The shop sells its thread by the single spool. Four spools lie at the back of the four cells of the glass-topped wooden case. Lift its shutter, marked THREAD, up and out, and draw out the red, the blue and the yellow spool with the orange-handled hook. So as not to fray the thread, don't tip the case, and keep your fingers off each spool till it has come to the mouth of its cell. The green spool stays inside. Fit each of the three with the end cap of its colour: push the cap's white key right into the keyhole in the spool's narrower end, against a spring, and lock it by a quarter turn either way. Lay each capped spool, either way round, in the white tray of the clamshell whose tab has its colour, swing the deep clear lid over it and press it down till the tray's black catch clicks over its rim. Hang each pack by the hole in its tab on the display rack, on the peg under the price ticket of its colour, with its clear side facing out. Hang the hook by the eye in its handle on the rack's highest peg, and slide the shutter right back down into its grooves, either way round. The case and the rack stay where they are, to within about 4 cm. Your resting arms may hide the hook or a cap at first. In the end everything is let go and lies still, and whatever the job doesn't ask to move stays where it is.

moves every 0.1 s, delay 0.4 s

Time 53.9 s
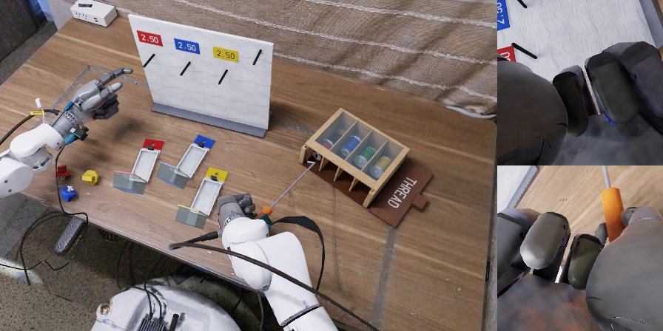C557 R507711350560569540573473438018e533638237 L422682431598484509500546589095e340661310

R525498531
R515498520
R513498517
R514500519
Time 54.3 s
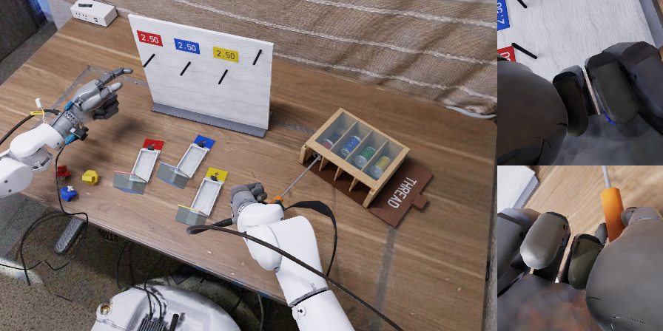C557 R515711359560569541574472439018e533638242 L422682431598484509500546589095e340661310

R516500520
R514498518
R508503510497500502490
R505508503494500503490
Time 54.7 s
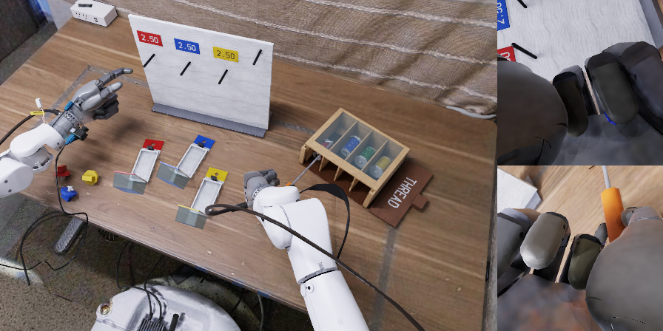C557 R522711367560569541574472439018e533638248 L422682431598484509500546589095e340661310

R498506496495500502490
R492501492
R486500486
R485502482
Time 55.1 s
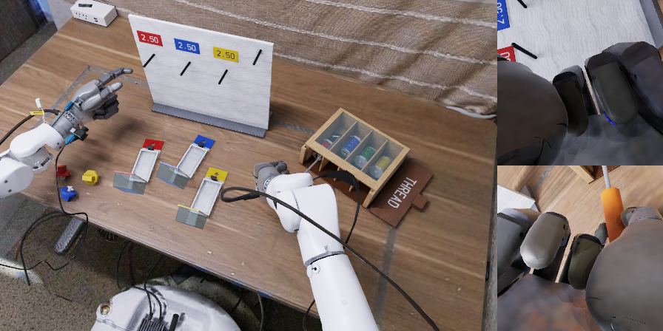C557 R527712372559571539574471439018e532638254 L422682431598484509500546589095e340661310

R483503477
R480503475
R478503473
R478504472e503496480
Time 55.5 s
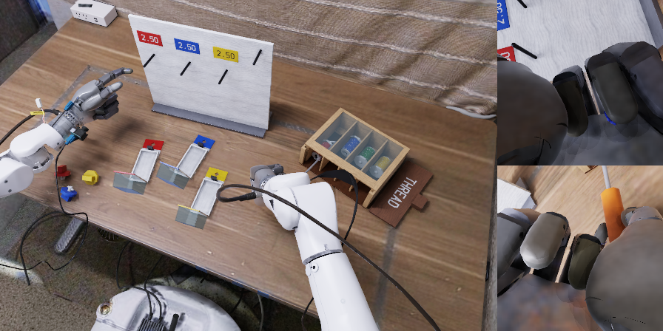C557 R523712369559572537574471440018e532638253 L422682431598484509500546589095e340661310

R480504473e503495481
R484504477
R489504484
R490504487
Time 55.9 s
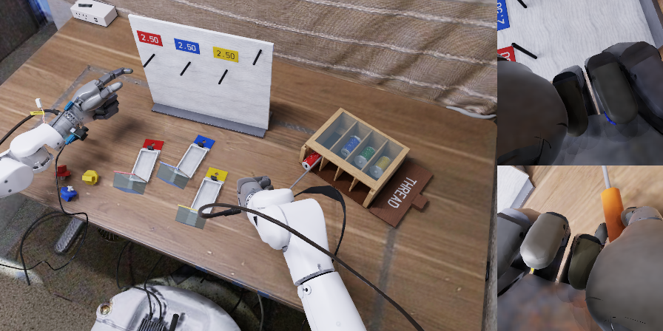C557 R515712360558572537574471440018e533639247 L422682431598484509500546589095e340661310

R491503488
R490503488
R493503491
R499501497
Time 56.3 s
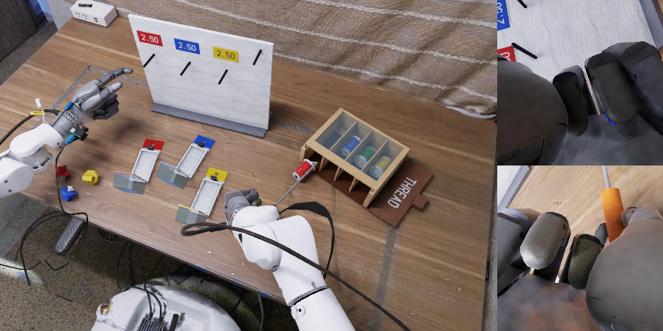C557 R510712352559572537574470440018e533638241 L422682431598484509500546589095e340661310

R503499502
R503498502
R502496501503500501490
R501495500505500502490
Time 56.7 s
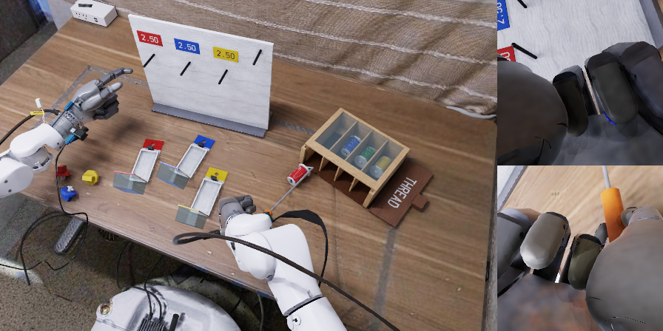C557 R507713349559572537574470440018e533638239 L422682431598484509500546589095e340661310

R502496497504501501490
R501498495503501501490
R500499497
R500502497
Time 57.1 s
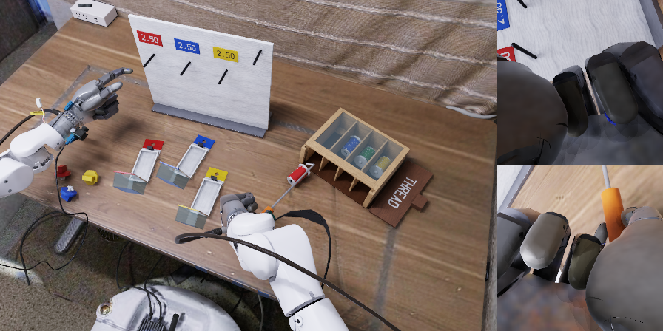C557 R508711351558572539575473439018e534637238 L422682431598484509500546589095e340661310

R499502498
hold
hold
hold
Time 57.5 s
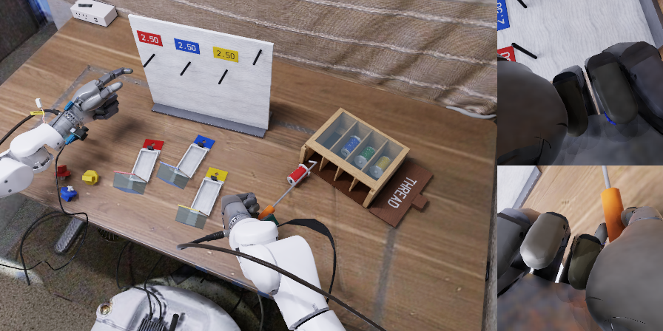C557 R508710350557571541574476437018e535634234 L422682431598484509500546589095e340661310

hold
R501503499506500505490
R502506498512500510490
R506517490509500509490
R506525486505501507490
R502530490502501504490e488517486
R500532494e485525493
R488522505499503502490
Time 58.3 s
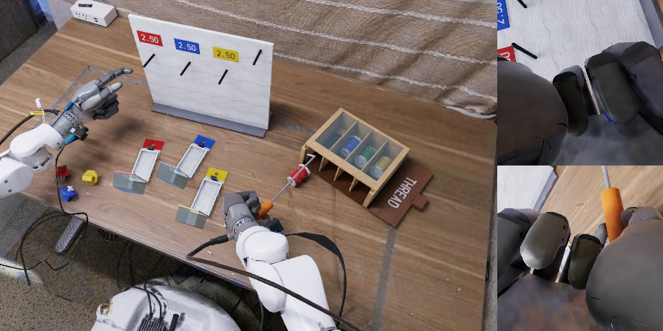C557 R508709352550570551576491436018e535632228 L422682431598484509500546589095e340661310

R480509515500504502490
R475499523501503502490
R473497525501503501490
R473496525501503501490
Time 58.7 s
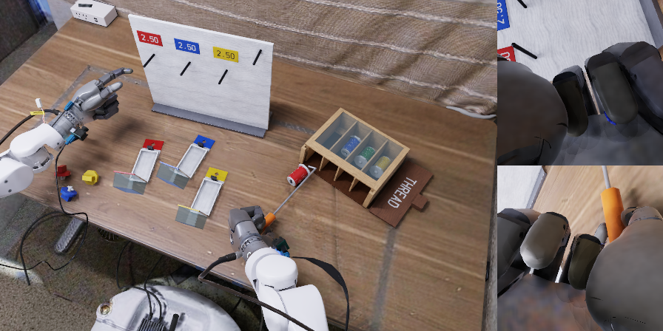C557 R509720349548570552576496435018e531637224 L422682431598484509500546589095e340661310

R472496525501502501490
R484482516
R496470505
R515470493499499497490
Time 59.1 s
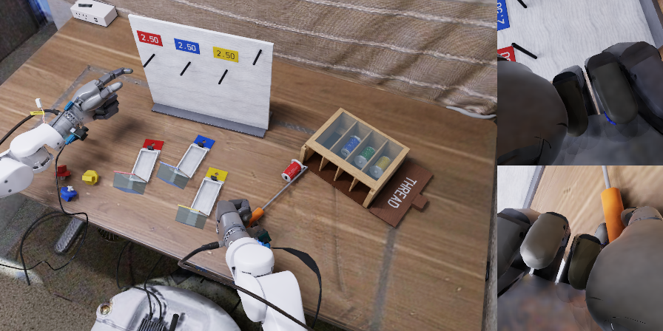C557 R501722356551571549573496431018e526646229 L422682431598484509500546589095e340661310

R526479483496498494490
R519492486497499495490
R520497485497499495490
R521500479494498495490e515475493
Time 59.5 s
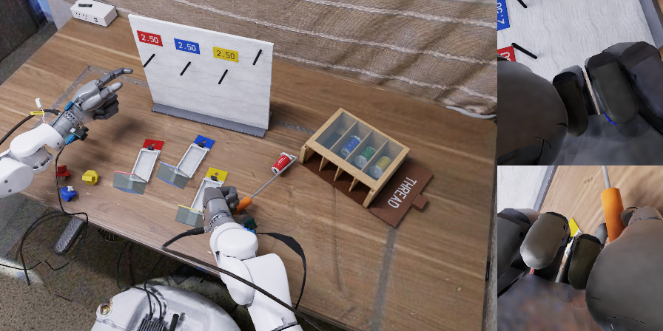C557 R495715359550572549572497431018e525648233 L422682431598484509500546589095e340661310

R525499478494498494490e515473494
R518498487497498495490
R513499489497498496490
R511501487496499497490
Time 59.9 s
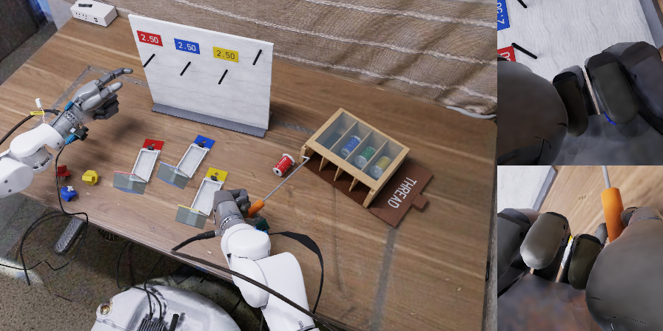C557 R503711353553571546573489433018e530641230 L422682431598484509500546589095e340661310

R512500489497499497490
R510500491498499497490
R508500492498499498490e498500494
R506500493e497504494
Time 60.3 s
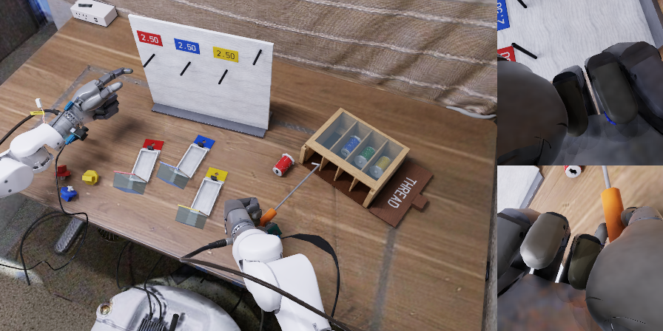C557 R510711348557570544574481435018e534634228 L422682431598484509500546589095e340661310

R505500494498500499490
R505502493
R505500495499500499490
R504500496499500499490
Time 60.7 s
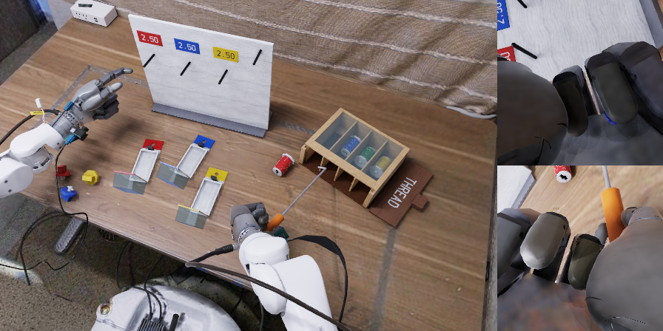C557 R514710345559569543574476437018e535631227 L422682431598484509500546589095e340661310

R502500497e497505497
Re496507498
hold
hold
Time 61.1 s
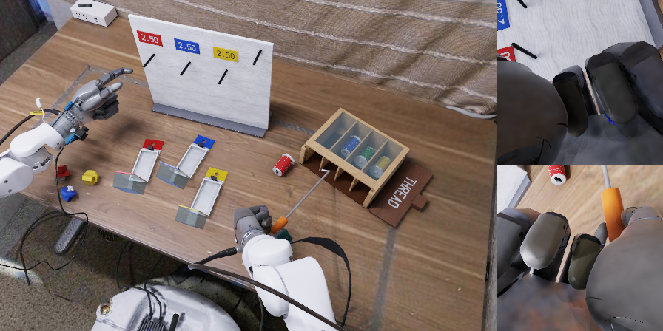C557 R516710343560569542574474437018e534631226 L422682431598484509500546589095e340661310

hold
hold
R506501508
R513502516498499500490
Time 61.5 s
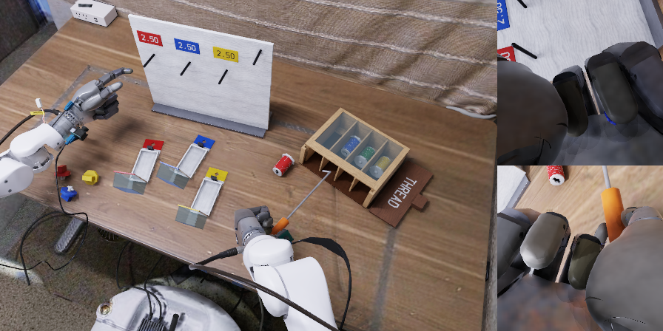C557 R516710342560569541573474438018e534632225 L422682431598484509500546589095e340661310

R520500523
R523496528
R523495529
R522496528
R522496529
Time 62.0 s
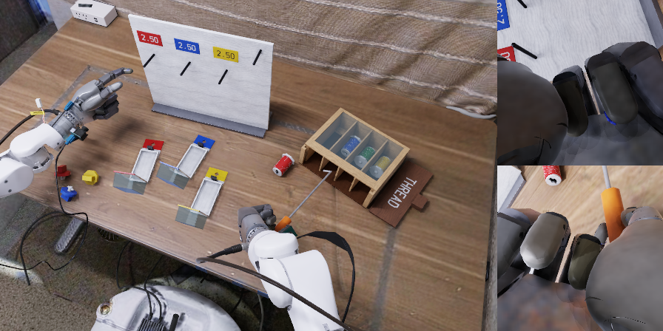C557 R519712345559570540574472439018e534633228 L422682431598484509500546589095e340661310

R523497529
R523497529
R523497529
R523496530
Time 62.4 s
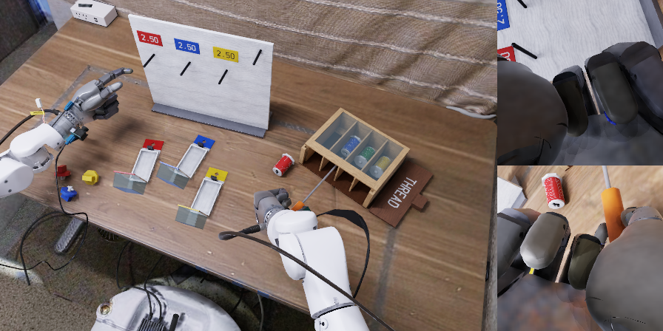C557 R528711355559570540574472439018e534635237 L422682431598484509500546589095e340661310

R523496531
R520495527
R516495523
R510501513498500502490
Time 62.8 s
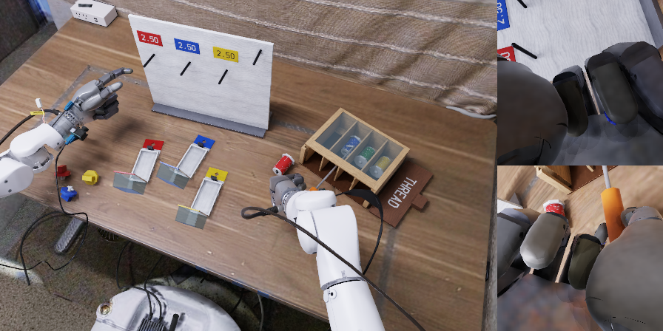C557 R537712365559570540574472439018e534636246 L422682431598484509500546589095e340661310

R506506504495500503490
R499504496496501502490
R493500492
R487499487
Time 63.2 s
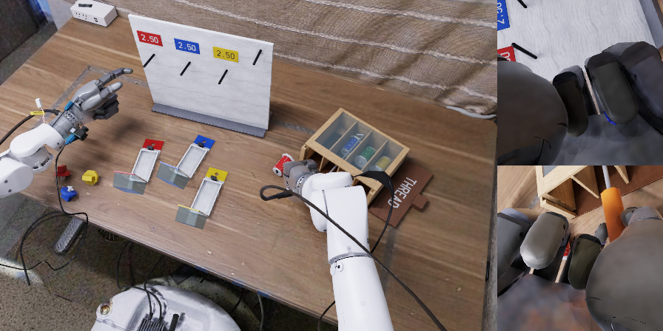C557 R544711374559570540574472439018e533636254 L422682431598484509500546589095e340661310

R486501482
R483502477
R481502474
R480503472e505494475
